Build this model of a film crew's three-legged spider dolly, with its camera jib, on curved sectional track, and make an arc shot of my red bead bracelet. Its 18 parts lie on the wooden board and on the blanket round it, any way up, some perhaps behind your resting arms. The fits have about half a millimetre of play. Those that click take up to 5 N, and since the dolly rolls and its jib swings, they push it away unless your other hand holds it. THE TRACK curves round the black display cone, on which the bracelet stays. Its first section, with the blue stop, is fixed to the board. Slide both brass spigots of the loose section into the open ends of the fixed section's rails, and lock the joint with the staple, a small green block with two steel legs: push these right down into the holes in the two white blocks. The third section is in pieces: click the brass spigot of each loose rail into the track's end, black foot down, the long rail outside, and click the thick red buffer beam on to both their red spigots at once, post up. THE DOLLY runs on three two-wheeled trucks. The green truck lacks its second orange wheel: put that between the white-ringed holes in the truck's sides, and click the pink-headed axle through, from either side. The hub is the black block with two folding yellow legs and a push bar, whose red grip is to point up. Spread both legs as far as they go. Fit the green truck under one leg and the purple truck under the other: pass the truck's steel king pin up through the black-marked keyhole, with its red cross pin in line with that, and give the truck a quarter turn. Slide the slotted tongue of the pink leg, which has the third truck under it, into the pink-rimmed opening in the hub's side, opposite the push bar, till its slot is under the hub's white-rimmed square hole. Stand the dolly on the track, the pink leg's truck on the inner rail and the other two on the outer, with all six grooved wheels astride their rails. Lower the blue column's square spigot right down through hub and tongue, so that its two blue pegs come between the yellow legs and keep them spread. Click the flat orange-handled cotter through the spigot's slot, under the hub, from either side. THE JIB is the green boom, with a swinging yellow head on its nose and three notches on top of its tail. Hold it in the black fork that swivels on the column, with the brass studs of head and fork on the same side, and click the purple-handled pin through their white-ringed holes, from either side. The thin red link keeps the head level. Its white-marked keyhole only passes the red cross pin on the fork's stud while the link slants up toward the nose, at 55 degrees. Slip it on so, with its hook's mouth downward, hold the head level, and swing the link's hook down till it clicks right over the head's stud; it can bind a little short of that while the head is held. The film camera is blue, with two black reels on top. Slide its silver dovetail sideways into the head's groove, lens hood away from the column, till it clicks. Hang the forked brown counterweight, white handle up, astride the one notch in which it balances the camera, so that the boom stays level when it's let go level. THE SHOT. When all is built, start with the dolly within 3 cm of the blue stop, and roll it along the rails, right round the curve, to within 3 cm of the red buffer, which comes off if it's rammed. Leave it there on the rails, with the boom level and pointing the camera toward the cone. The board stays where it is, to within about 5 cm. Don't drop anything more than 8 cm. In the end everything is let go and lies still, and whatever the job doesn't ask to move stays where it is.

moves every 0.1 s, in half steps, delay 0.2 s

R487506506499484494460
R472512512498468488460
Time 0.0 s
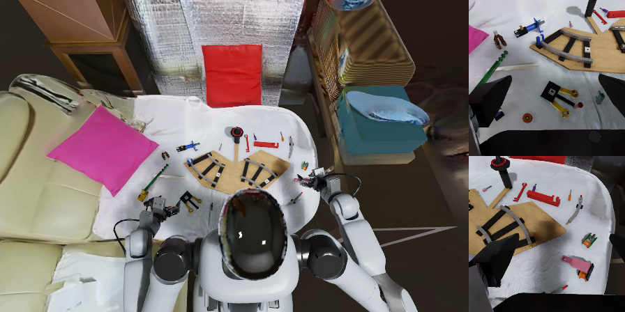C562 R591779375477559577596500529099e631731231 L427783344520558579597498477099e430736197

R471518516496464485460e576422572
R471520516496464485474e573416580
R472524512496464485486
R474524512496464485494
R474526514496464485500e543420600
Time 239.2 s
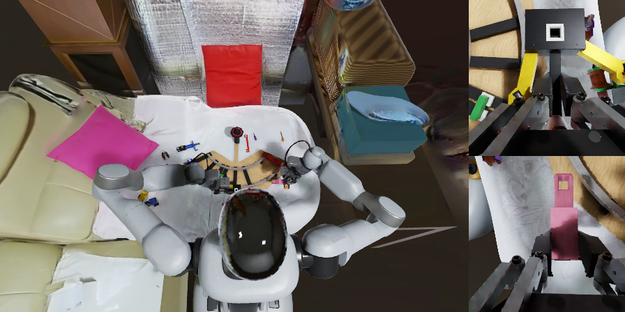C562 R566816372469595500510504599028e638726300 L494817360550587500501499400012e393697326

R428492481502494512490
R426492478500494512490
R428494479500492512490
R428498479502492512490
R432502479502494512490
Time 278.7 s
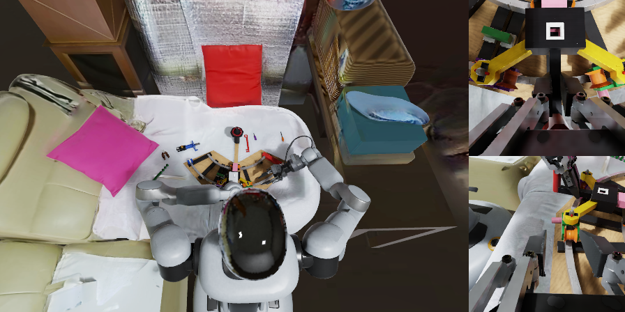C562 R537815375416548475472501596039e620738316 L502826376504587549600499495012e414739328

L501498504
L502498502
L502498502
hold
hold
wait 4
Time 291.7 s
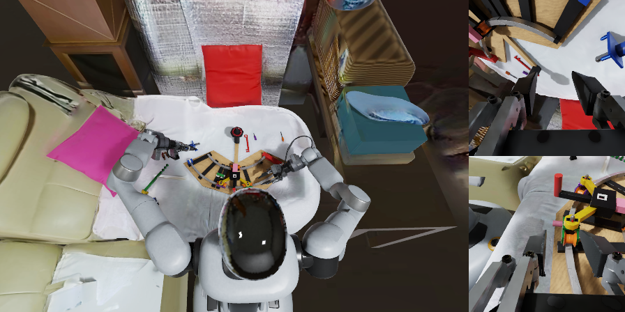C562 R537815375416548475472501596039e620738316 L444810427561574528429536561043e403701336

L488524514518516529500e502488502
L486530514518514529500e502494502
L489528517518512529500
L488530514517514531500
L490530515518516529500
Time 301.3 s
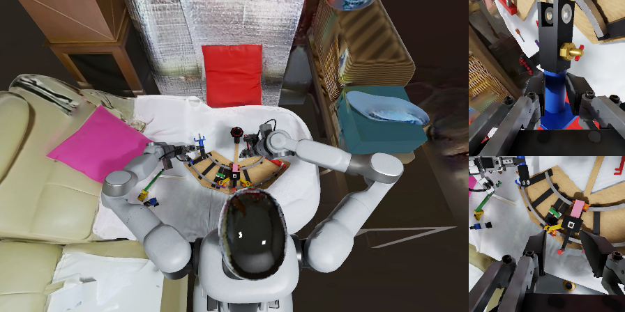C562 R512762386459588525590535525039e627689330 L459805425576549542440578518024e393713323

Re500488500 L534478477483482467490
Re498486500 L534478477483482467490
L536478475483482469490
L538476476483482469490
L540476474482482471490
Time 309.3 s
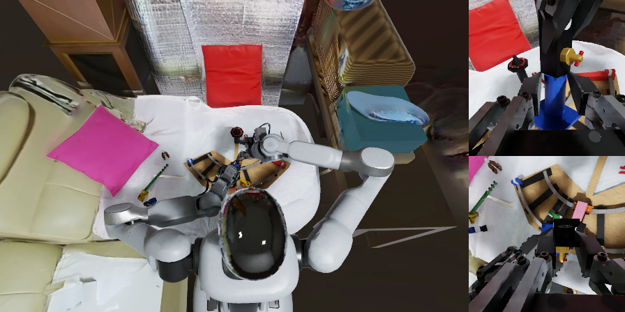C562 R508771388460588526591534525022e622688335 L508779387543534583585514450036e390737303

R500496502 L498504500
L496504499
L488498484
L484492473
L485494469
L491498480
L490500484
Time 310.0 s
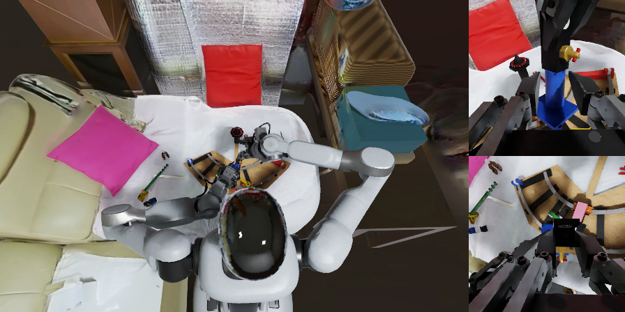C562 R508770389460588527591534525022e622687335 L506777384543534583585514450036e388735301

L490500484
L491500482
L490500484
L490500486
L492502487
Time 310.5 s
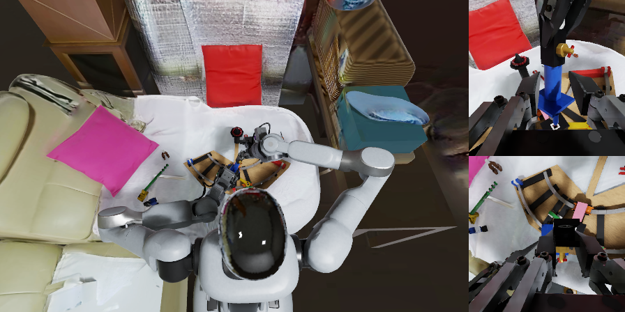C562 R508770388460588527591534525022e622687335 L504775380543534583585514450036e386734298

L492500487
L492502489
L495504495
L496506497
L496506497
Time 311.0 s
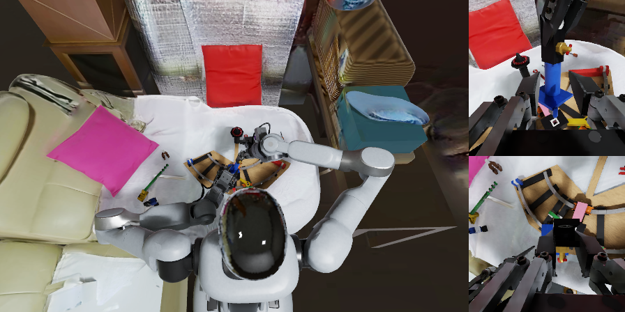C562 R508770388460588527591534525022e622687335 L503775378544534583585514450036e385732297

L496506497
L496506497
L496504499
L496504499
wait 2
R498504500504488499490 L494518475499506496500
R496508499509476497490 L487534451499512494500
R498510500506480499490 L485540451497510495500
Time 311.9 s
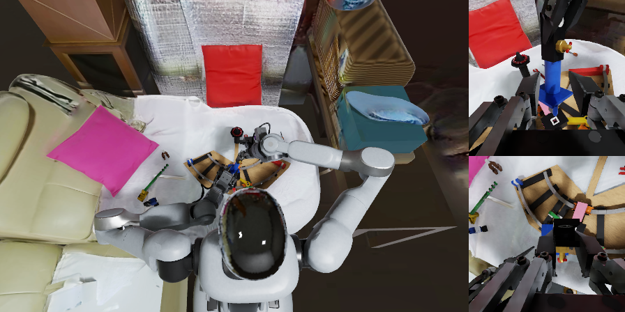C562 R508770389459587526590533529022e622687335 L503775376546533583585513448036e384731295

R500512498504480499490 L485548465497512493500
R498514500507474497490 L484560473497516491500
R498512500505480497490e493476505 L476558482496510497500
R498514500504480499490e491468507 L478560499499510496500
R498514502509474497490 L483564507499514492500
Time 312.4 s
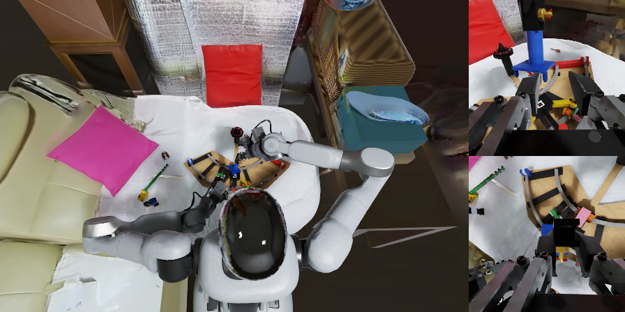C562 R507772388455587522582530548022e622687335 L500787367557532576579506439036e379726288

R502516500507480497490 L474568512496510497500
R496514497505478497490 L476564523496508497500
R496516497507474497490e482466511 L481562531499512494500e512524504
R498516500506480499490e480456511 L481556533501508496500e512524504
R504516503507480495490 L477554543500504498500
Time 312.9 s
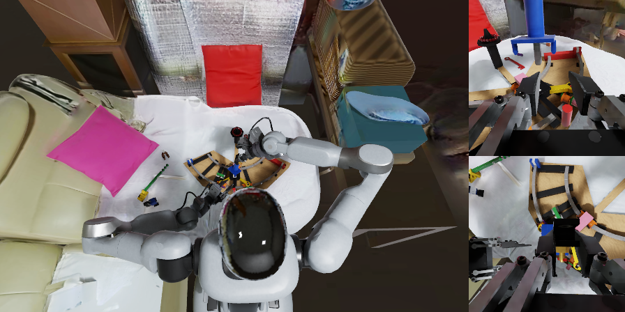C562 R505775388452586518569525568022e619683336 L498801369569528567570500429036e380728288

R500516500507476495490 L486554548499508496500
R498514500507478497490 L482546552500506498500
R498518500507474497490e474466512 L483526534
R496522499509468497490e465456517 L492508513
R502524502511466496490 L501498504
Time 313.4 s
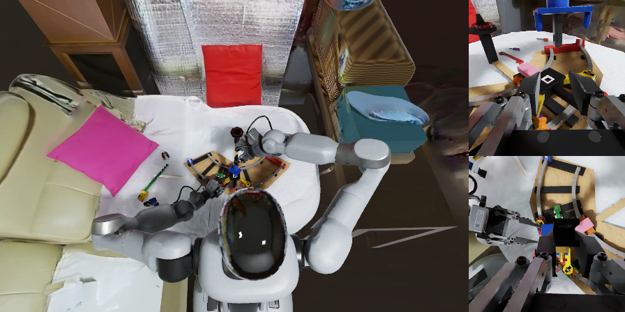C562 R504778388450586513554518582022e615677339 L494812378572526564567498426036e383733291

R503524505509468495490 L502498502
R498524502509468495490e463478519 L502498502
R495524503511466496490e459476518 L502498502
R500528502511464496490 L502498502
R502528502509468495490 L502498502e502506490
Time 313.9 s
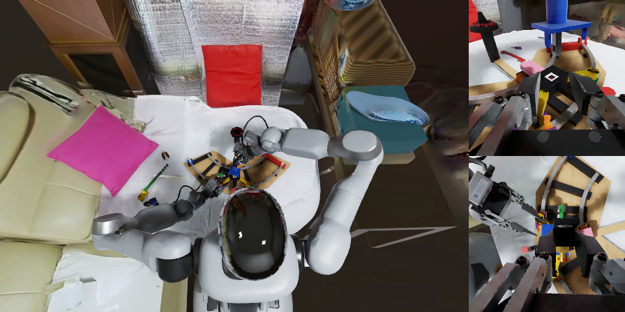C562 R503783388450587505522507597022e606671343 L494812378572526564567498426036e384733291

R502520502505482497490 L502498502e500506490
R502516500502492498490
R502518498502494500490
R501520496
R501518496500496500490
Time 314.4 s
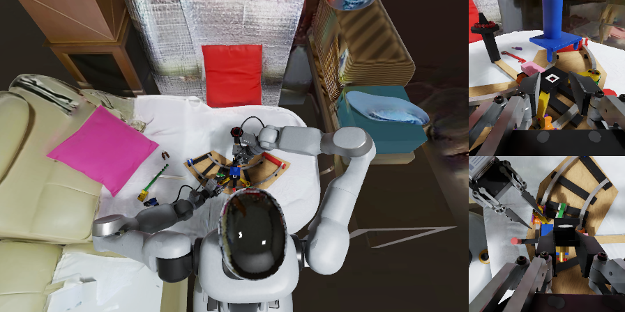C562 R503787389451587503509502600022e601670346 L494811379572526564567498426036e384734290

R500516498500494498490
R503516496
R502514498500496500490
R502510498
R503508496
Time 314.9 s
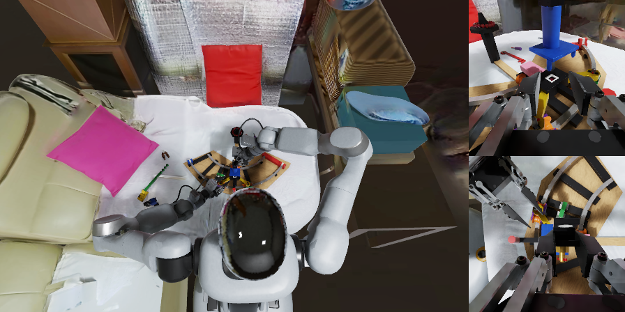C562 R502790389451587502506501600022e600672347 L494812379572526564567498426036e384734290

R501504496
R501504496
R501504496
R501504496
R501504496
R501504496
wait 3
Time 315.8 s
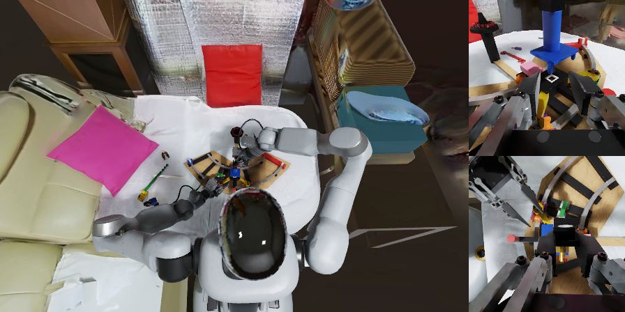C562 R503791389451587501505502600022e600673347 L494812379572526564567498426036e384734290

hold
R499504496
R495508493
R497510493
R499510496
R500506500
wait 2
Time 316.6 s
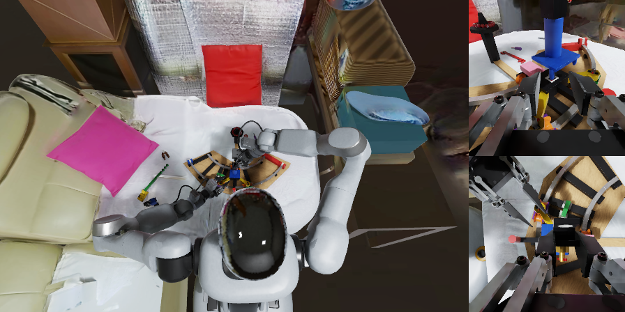C562 R502793387451587501505502600022e600673347 L494812379572526564567498426036e384734290

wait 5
R500502502
R502502502
R502506502
R500508500
R500512498
R500514498
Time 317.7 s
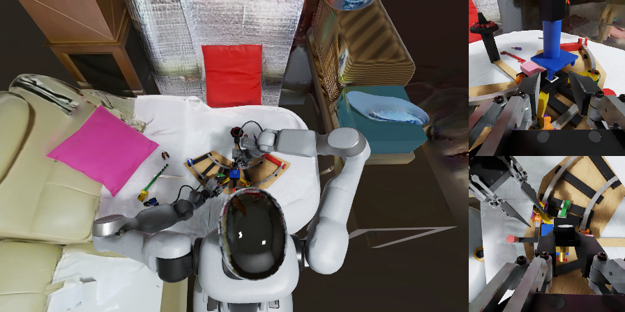C562 R502794388451587501505502600022e599674348 L494812379572526564567498426036e384734290

R502516500
R502514500
R502514500
R502514500
R502516500
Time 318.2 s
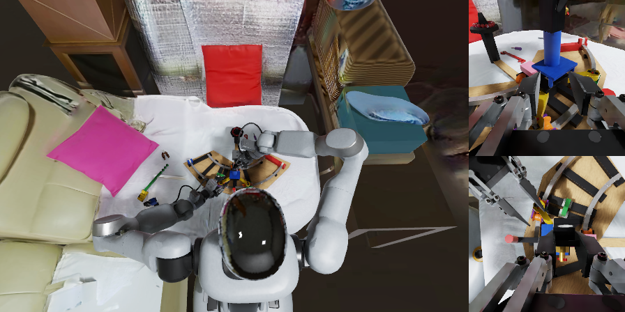C562 R502797388451587501505502600022e599676348 L494812379572526564567498426036e384734290

R500516500
R500514500
R502514500
R502514500e504516501
R502514500e504518501
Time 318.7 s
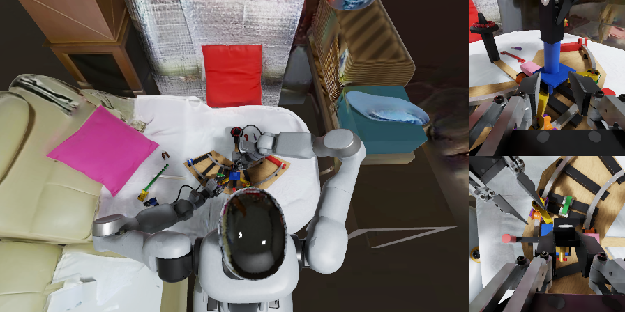C562 R502801388451587501505502600022e598679349 L494812379572526564567498426036e384734290

R500512500
R500512500
R500508500
R502504500
R502504500
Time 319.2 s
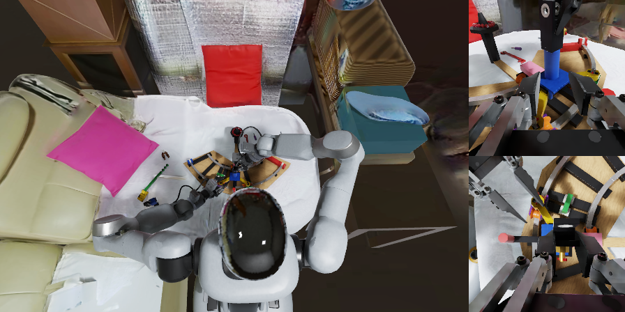C562 R502803388451587501505502600022e598681349 L494812379572526564567498426036e384734291

R502504500
R504504501
R504504501
R504504501
R504504501
R504504501
R504502499
R504500499
R504500499500500500514 L516508517498500502500
R504500499500500500514 L531516533
R512482498500500500512 L536510542498502500500
R517468497 L525512536
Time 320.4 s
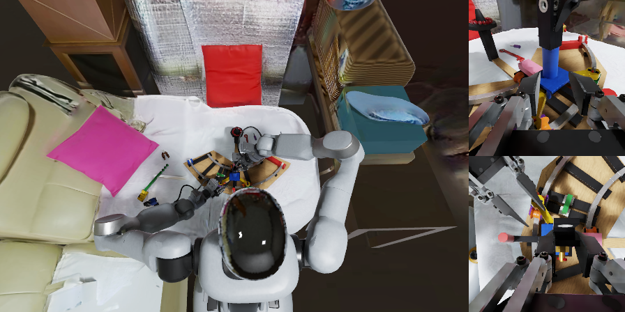C562 R502803388451587501505501600030e599680349 L498813381572527563566497425036e385736292

R517470497 L514508528
R511478494 L509508518
R509480491 L506506515
R509480493 L504502513
R507484493 L504500511
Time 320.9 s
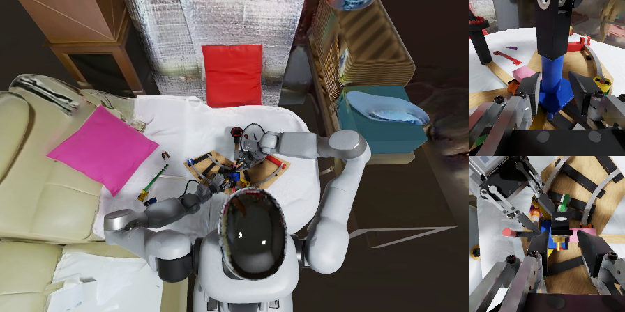C562 R505797388451587502505501600034e602677347 L503816387573528563566497425036e390740297

R505488493 L503502509
R505488495 L505502509
R507488495e513502494 L503500509
R507488495e513502492 L503500509
R501490492 L501500508
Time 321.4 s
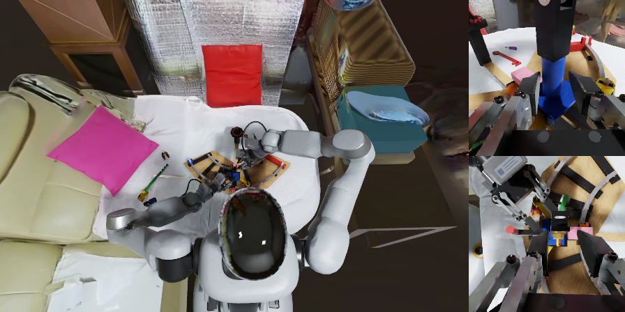C562 R507793388451587502505501600034e604675346 L504816388573528563566497425036e391741298

R499496492 L499500506500500502464
R499496494 L497498506500500502464
R499498496 L499496504500500500475
R499498496 L500498502500498500477
R499498496 L500498502500498500477
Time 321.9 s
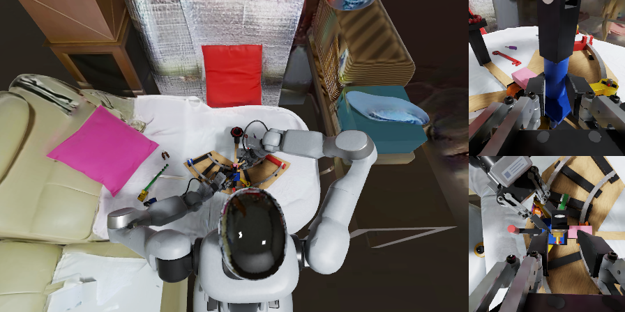C562 R507792388451587502505501600034e605675345 L504817389573529562566497425024e392741299

R499498496 L500496502500500498477
R501498496
hold
hold
hold
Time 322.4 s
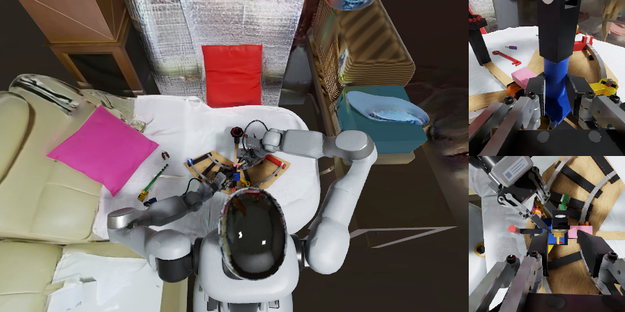C562 R507792388451587501505501600034e607675344 L504817389573529562566497425024e392741299

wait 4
R521508519502512502509
R543514539505524505509
R547516538505524505507
R543518533503522507500
R546518540505526507500
R546518540503524505500
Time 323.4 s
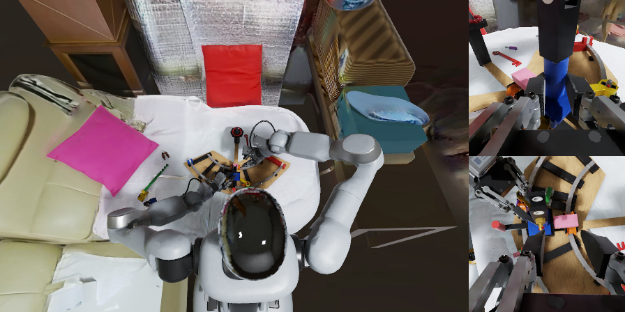C562 R517795397448584514523498597043e613679340 L504816389573528563566497425024e392741299

R543520537503522505500e534536479
R546522546507526507500e536542477
R546524542505524507500
R545524539505522505500
R550524546507526505500
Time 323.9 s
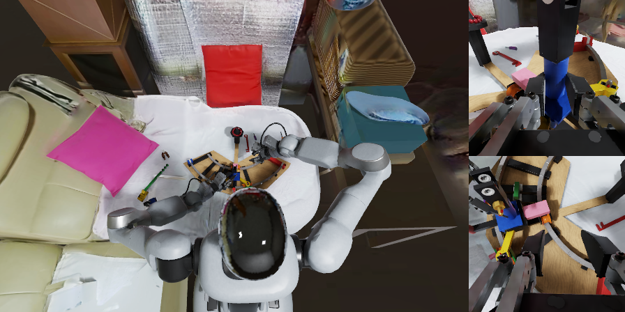C562 R527799405448581527541497591043e620685336 L504816389573528563566497425024e392741299

R548526540505524505500
R546528540503524507500
R549526548505526507500e517540484
R550526542505524505500e515540484
R548528542505524505500
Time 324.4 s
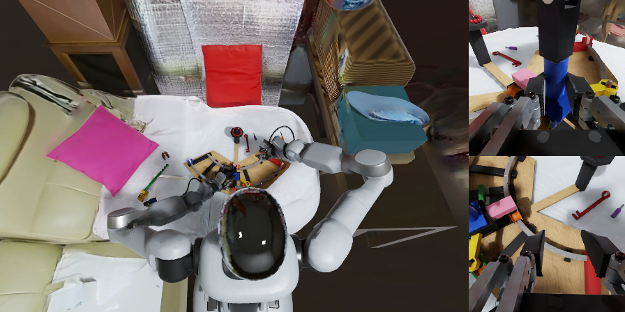C562 R539806417452577543562495578043e624693333 L504816389573528563566497425024e392741299

R550528546505526505500
R550530542505524505500
R550530540505524505500
R552534542505526505500
R550532542505524505500e499542492
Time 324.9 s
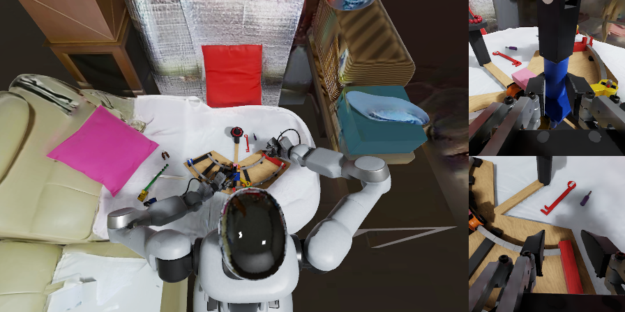C562 R549812426458572554576495565043e625701330 L504816389573528563566497425024e392741299

R548534542505524505500e497544493
R552534546507528505500
R550532542505526505500
R548534540505522505500
R554534545505524505500
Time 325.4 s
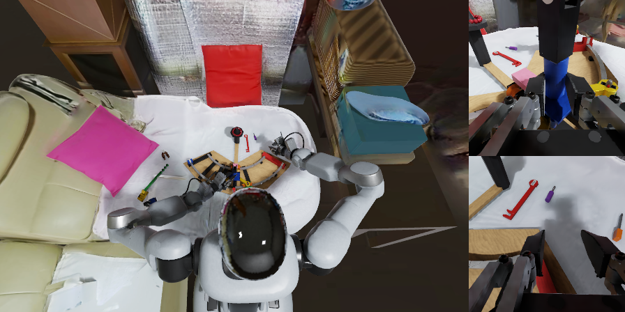C562 R562820438468567567589497545043e623711330 L504816389573528563566497425024e392741299

R552538541505526505500
R550538540506524503500
R550542540506524503500
R550538540505524505500e472552500
R536528526504516503500e483538495
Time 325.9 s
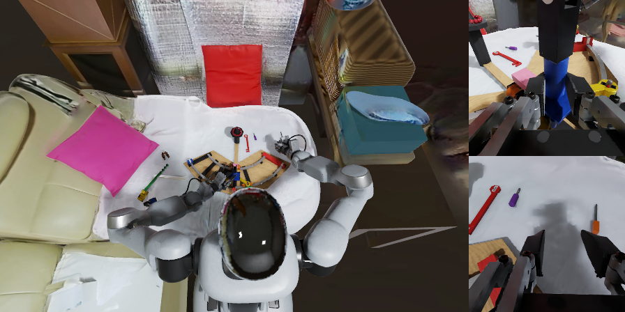C562 R573829448480563575597500525043e618720331 L504816389573528563566497425024e392741299

R531522521502514502500
R527518522502512502500
R525518520504512501500
R524518516504510501500
R519516511502508500500
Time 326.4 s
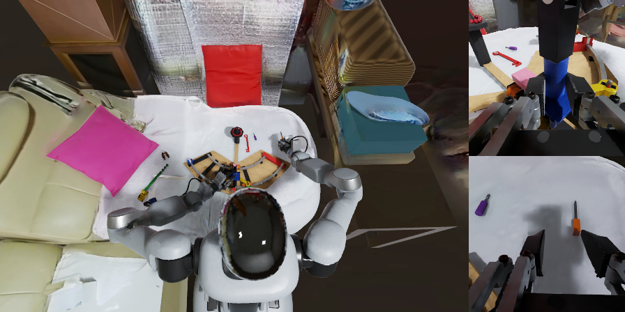C562 R579834453487561578599502515043e613727331 L504816389573528563566497425024e392741299

R515512510500506500500
R513510510502506502500
R511510508502506502500
R513512506
R513510508500506500500
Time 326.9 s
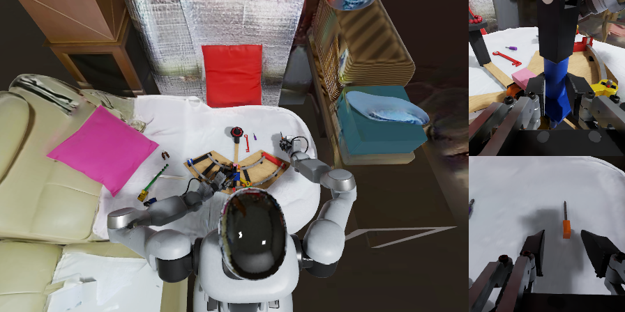C562 R582837455490560580599503510043e610730332 L504816389573528563566497425024e392741299

R509506505
R504504501
hold
hold
hold
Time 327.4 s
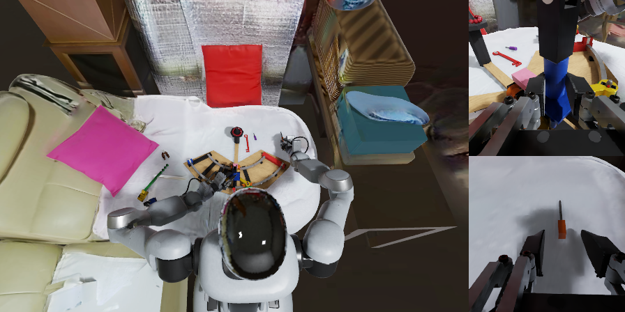C562 R584838456492560580600503507043e607732333 L504816389573528563566497425024e392741299

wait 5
R501516508501498496483
R500528514501498494483
R500528512501498494488
R506522513
R508516515
R504512515
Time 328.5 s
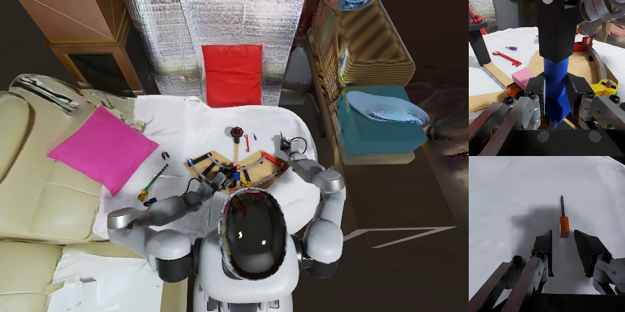C562 R583843459493559580600501509027e601736334 L504816389573528563566497425024e392741299

R504510511500500498500
R505508509
R504510511
R502508512
R505506509
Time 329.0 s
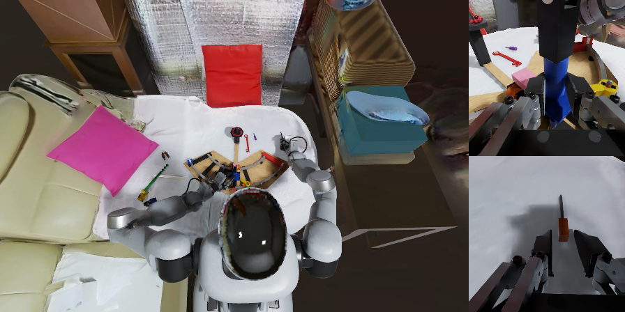C562 R583846462493559580600500509027e594739335 L504816389573528563566497425024e392741299

R508502503500500498473
R506500501500500498473
R500500500500500500483
R500500500500500500490
R500500500500498500490
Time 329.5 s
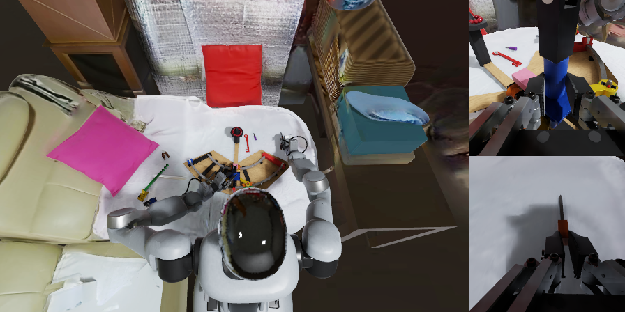C562 R583846463493559580600499509010e589741335 L504816389573528563566497425024e392741299

R500500500500498500490
hold
hold
hold
hold
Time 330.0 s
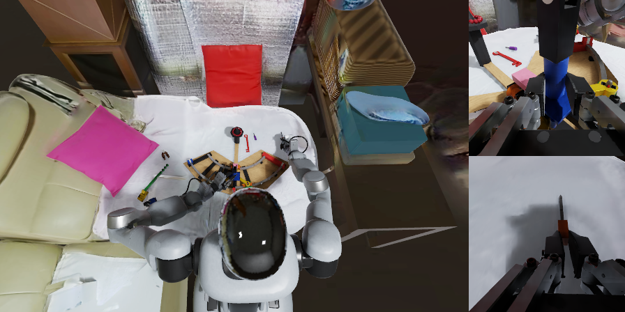C562 R584846463493559580600499509010e593739335 L504816389573528563566497425024e392741299

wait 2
R500478500
R500456500
R495440503
R486440502
R484466498
R490486498
R494500497
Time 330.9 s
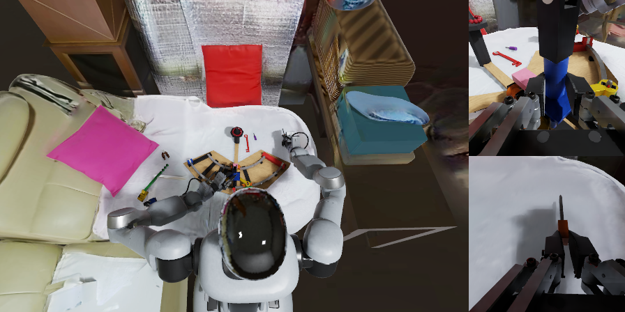C562 R584835463493559580600499509010e602732336 L504816389573528563566497425024e392741299

hold
hold
hold
hold
hold
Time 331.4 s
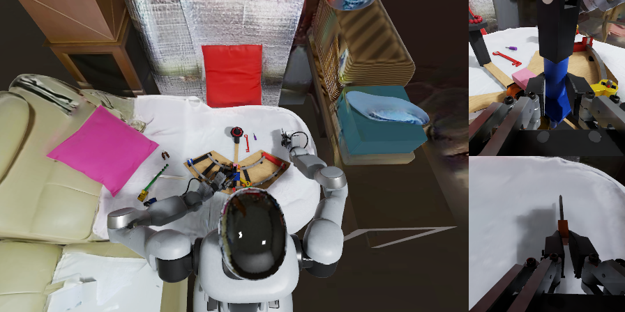C562 R583835463493559580600499509010e606730335 L504816389573528563566497425024e392741299

hold
R483490477500488500490
R467482452500476502490
R467482454499478504490
R457482453497476504490
R447478447499470506490
R463482454499476504490
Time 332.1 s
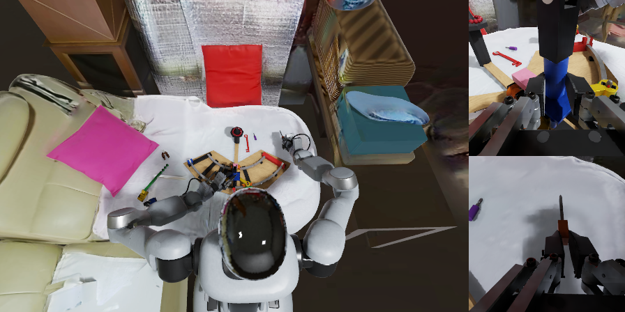C562 R578832454480560578597500525010e613726332 L504816389573528563566497425024e392741299

R463488450499476504490
R452486444499470504490e532490477
R466490456499478504490e525494480
R466490456499478506490
R456488447499472504490
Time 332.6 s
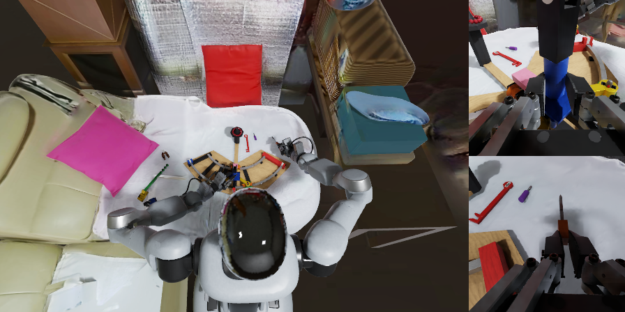C562 R569828442462559571589503546010e621721328 L504816389573528563566497425024e392741299

R471492455500478502490
R467492454499478504490
R458490445499472504490
R468492457499478504490
R468494457499476504490e508502489
